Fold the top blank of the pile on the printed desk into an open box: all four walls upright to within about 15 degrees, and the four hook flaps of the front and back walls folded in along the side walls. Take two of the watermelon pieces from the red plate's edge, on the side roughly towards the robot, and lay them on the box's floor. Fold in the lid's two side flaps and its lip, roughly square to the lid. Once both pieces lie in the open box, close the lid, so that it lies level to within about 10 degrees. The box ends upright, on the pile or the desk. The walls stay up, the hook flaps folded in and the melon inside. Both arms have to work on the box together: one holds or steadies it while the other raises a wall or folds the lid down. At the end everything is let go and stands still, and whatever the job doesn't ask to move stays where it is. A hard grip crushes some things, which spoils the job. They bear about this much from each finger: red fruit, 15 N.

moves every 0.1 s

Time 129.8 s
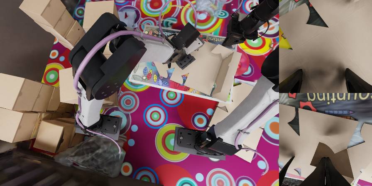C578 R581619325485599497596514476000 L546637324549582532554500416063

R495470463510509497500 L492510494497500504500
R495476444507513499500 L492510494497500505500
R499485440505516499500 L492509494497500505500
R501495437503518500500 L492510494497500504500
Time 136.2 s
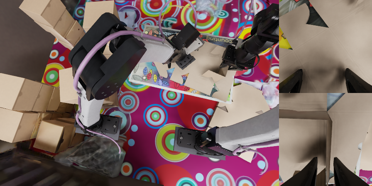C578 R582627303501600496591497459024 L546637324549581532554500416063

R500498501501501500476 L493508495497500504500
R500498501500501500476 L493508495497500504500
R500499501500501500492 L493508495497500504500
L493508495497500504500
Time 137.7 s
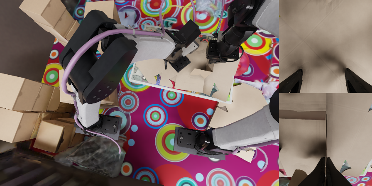C578 R563621307504600494598495480001 L536636318532592522558499418063

R459502491475489508499 L505419539509485489500
R477504489471495507499 L502417544510482488500
R487503485469498506499 L500416547511481488500
R493503480472499505499 L500418548512480487500
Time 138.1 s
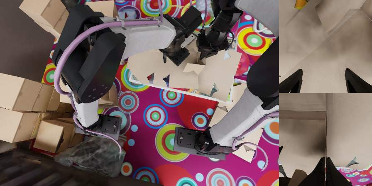C578 R556620311499597476599498487002 L530628323524594523569500428063

R495503477474499504499 L499418549513480487500
R495503476484499503499 L496427547512479488500
R496504480493499502499 L493435545512479490500
R496507482503499500499 L492441544512479490500
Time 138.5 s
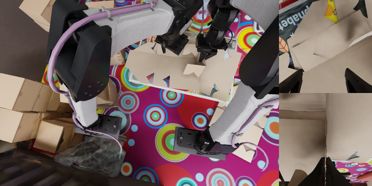C578 R555621308498594465599497487002 L525619330518595527581502442063

R496507486511498499499 L492445545512479491500
R497505494519498498499 L492450545512479491500
R498507502524499497499 L491455547512479491500
R498508506527499497499 L490464545510479492500
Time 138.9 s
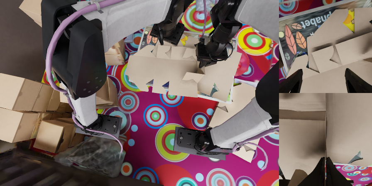C578 R555622302499598481599498487002 L518614337511595530590503457063

R498508508528499496499 L489470545509479493500
R498504508529499496499 L489472542508479494500
R498500508531499495499 L489472539508480494500
R499496505532499495499 L492473530506483495500
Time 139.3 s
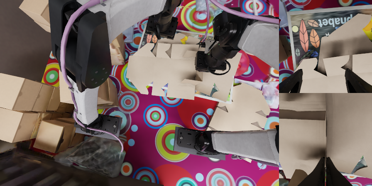C578 R554623298503600507599498487002 L511616342502596527596506474063

R499494504532500495499 L495476523504486495500
R499493503532500495499 L499478517502489494500
R499492502532500495499 L502481513502492494500
R498492500530500495499 L505481511502494493500
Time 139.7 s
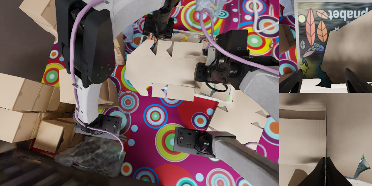C578 R553622293506594535599498487002 L507618340495598519598509482063

R498491499529500496499 L509481511502496492500
R499492498522501497499 L511480512503497491500
R499494497516501498499 L511482511502498491500
R499496499510501498499 L511484511503498491500
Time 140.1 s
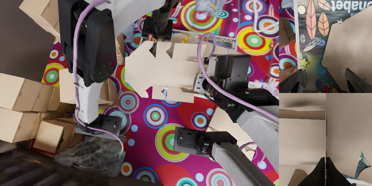C578 R552620288509585551599497487002 L506618338493599513598509483063

R499497501508502499499 L512483513504498491500
R500497505507502499499 L513482516506498491500
R500497507506502500499 L513481518507498491500
R500497508505502500499 L513481519507498491500
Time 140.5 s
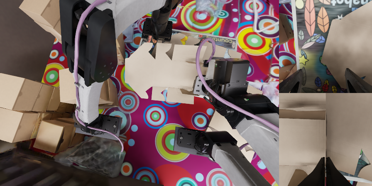C578 R552620286509584553599497487002 L506619336493599510598508484063

R501497509505502500499 L513480520508499491500
R500497509505502500499 L513480520508499491500
R500497509505501500499 L513480520508499491500
R500497508505501500499 L512482519508499492500
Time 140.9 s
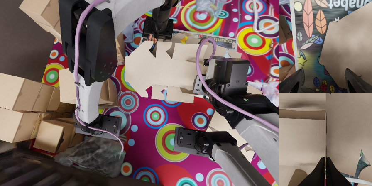C578 R552620287510583555599498486002 L508617337496599511599505484063

R500499506503500500499 L509486516507499494500
R500501502 L505490511505499496500
L504492508504499497500
R500502498 L502494505503500498500
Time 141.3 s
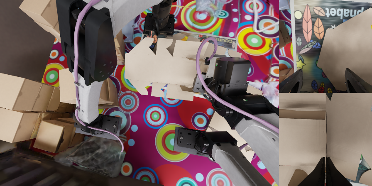C578 R552619289510581558599498485002 L509616340500599514599502485063

R500503498 L502495503
R500503498 L501495502
R500502498 L500496500
R500501498 L499496500
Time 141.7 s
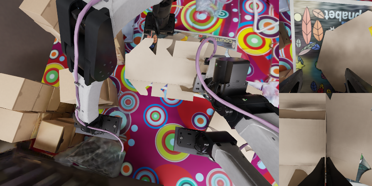C578 R552619289510582557599498485002 L509615341501599515599502485063

R500501498 L499496500
R500501498 L499496500
L499496500
L499497500
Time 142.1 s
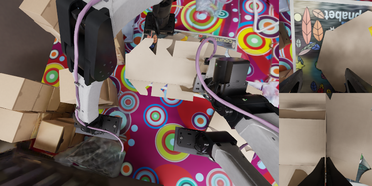C578 R552619289510582557599498486002 L510615341501599515599502485063

R500501498 L499497500
L499497500
hold
hold
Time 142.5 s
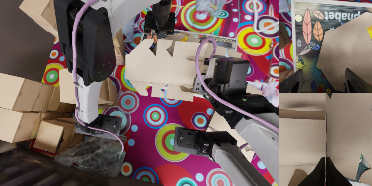C578 R552620288510582556599498486002 L509614341501599516599501485063

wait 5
L498502491496500501500
L498502483492500502500
L497499476493500501500
L498496472494500501500
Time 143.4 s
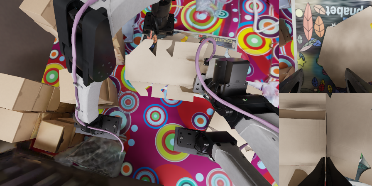C578 R552620288510582556599497486002 L508614338500599513599502485063

L498494469496499500500
L498494467497499500500
L500495464497499500500
R500499502 L502496464497499500500
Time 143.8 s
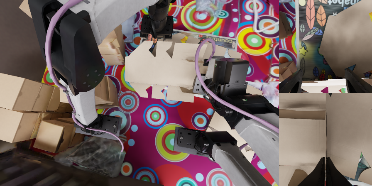C578 R552620288510583556599497487002 L506609331501599513599501486063

R500498503 L503499461496498500500
R500498503 L503503459496496500500
R500498503 L501506461496497500500
R500498503 L500506465496498500500
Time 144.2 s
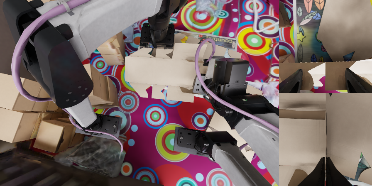C578 R552620288510582556599497487002 L506607320500599511599501487063

R500498502 L500505472
R500499502 L501506476
L502507479498500499500
L502508481
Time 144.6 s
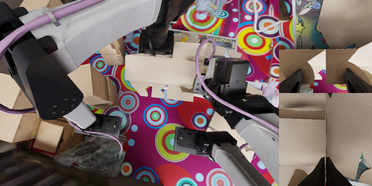C578 R552620288510582556599497486002 L505606313500599511599501487063

L503507487
L503507491
L504507494
L503508493
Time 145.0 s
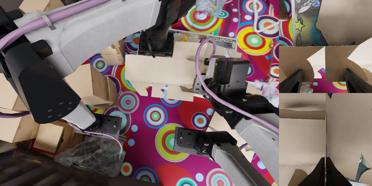C578 R552620288510582557599498486002 L505606312501599511599501487063

L503508493
L503508493
L502506494
L502504497
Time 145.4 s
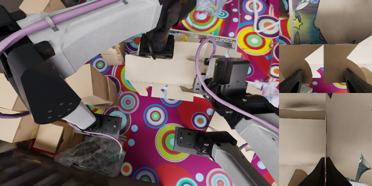C578 R552620288510582557599498486002 L505607311501600510599500487063

L501503499
L500502499
L500502499
L499502500
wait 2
L503501516503501501500
L507501531506501501500
L513500550509501500500
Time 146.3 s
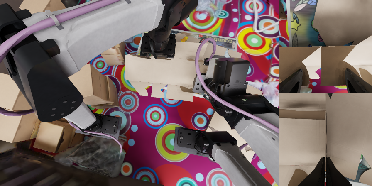C578 R552620288510582557599498486002 L508608313502599511599500487063

L516500563512502501500
L519504566512502501500
L522507562512502502500
L527511544507502502500
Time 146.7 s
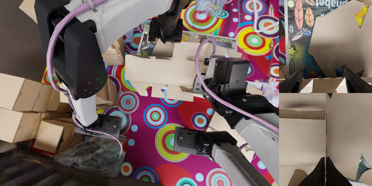C578 R552620288510582557599498486002 L516609331504598520599499486063

L530512529503501503500
L522508509500501503500
L513505494498500504500
L502499480497500504500
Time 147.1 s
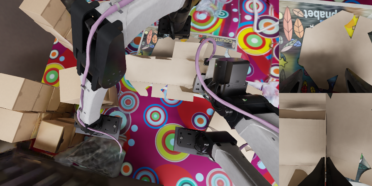C578 R552620288510582557599498486002 L523612334503598520599500485063

L498495477499499503500
L494490475
L492484473
L496478472
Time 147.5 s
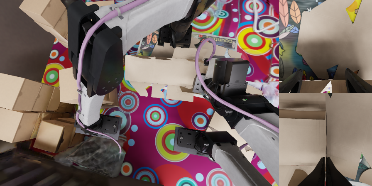C578 R552620288510582556599497486002 L523612325501599517599502485063

L497479472503499499500
L496484475503499500500
L495489479503498500500
L495492486503498500500
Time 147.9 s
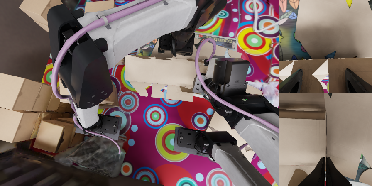C578 R552620288510582556599497486002 L522609315501599516599502484063

L495493491504498500500
L497493494504498500500
L497493495504498500500
L498492498504499499500
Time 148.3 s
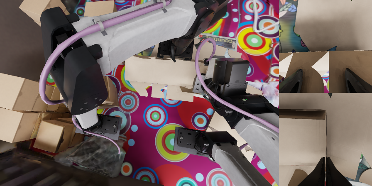C578 R552620288510582556599497486002 L521610311500599516599502485063

L498492501504499499500
L498491504504499499500
L499491505504499499500
L498492505504499500500
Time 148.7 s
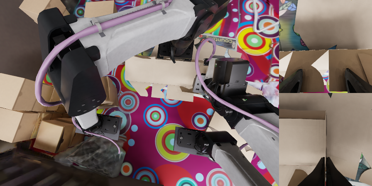C578 R552620288510582556599497486002 L521609310501599517599502485063

L498492505504499500500
L498493504503499500500
L499495503
L500497502
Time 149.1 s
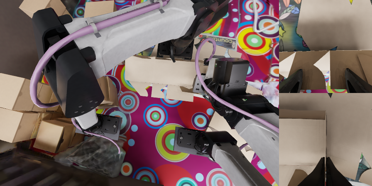C578 R552620288510582556599498486002 L521608311501598519599502486063

hold
hold
hold
L501490503
L502481506
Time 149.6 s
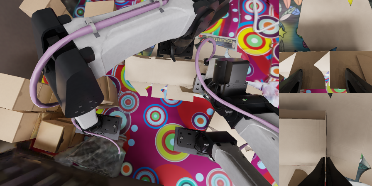C578 R552620288510582556599498486002 L521606312502598521599501486063

R501500503496500500499 L499482498504500499500
R502501506492500501499 L494492486506501501500
R505502511486500502499 L486508474508500502500
R506503512481500502499 L489512468511501501500
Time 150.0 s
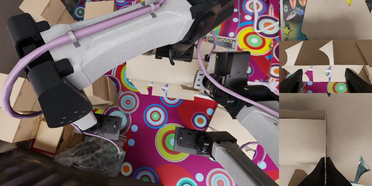C578 R554620292510586550599497485002 L518603307501597526599503485063

R508506512476499503499 L492514468515500498500
R508508511474498504499 L494515470518499496500
R512511509472498504499 L493521468518498495500
R513513506471498504499 L492526466518497495500
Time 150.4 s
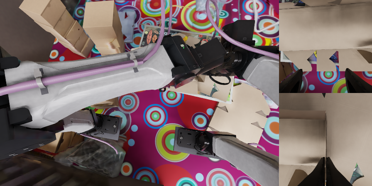C578 R558621301508595530599497484002 L514608292502592539598505482063

R512514502472498504499 L491532467514496495500
R511515498473497504499 L491536469510495495500
R507513491477497504499 L491539475506495496500
R504511488480498504499 L492541478504495496500
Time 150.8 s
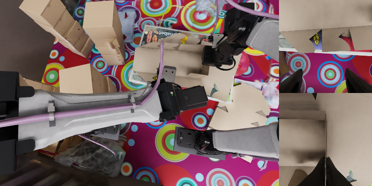C578 R562624307505599511599497485002 L510620280503588547598506482063

R500507484485498503499 L496540489503496496500
R498505484489498502499 L499542498503497497500
R497504484491498502499 L502532510502497498500
R497503485492499502499 L503523516
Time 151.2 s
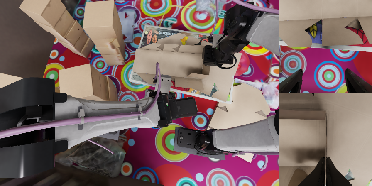C578 R563625306504600507599497486002 L509629278505587548599502485063

R497503486492499501499 L504505523
R497503487493499501499 L502495527501501501500
R498503489494499501499 L502488528500504503500
R498502493496499501499 L505482528500506503500
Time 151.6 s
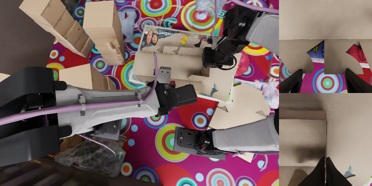C578 R562626304503600502599497487002 L510627287506586550599501487063

R499501496 L505483526499505502500
L503486523498503502500
L501493517497503502500
L501498513497502503500
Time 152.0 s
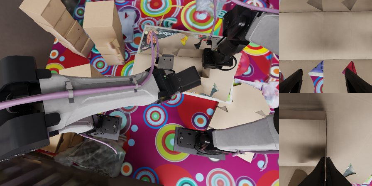C578 R562626303502600500599498488002 L512621295507586551599500487063

L500502506497503503500
L500504502497503503500
L499507499497503503500
L499507499497502503500
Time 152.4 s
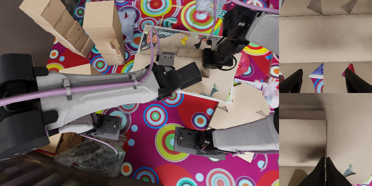C578 R562626303502600500599498488002 L512620296507586551599500486063

L499507499497502502500
L499507499497502502500
L499507500497501502500
L500506500
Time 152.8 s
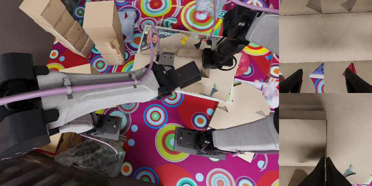C578 R562626303502600500599498488002 L512621296506587550599501485063

L500505500
hold
hold
hold
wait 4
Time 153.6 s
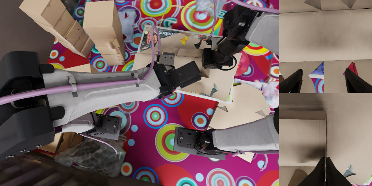C578 R562626303502600501599498488002 L512622296506587548599502485063

L497502483501499501500
L493505466501497501500
L490508453501497501500
L486511446501497501500
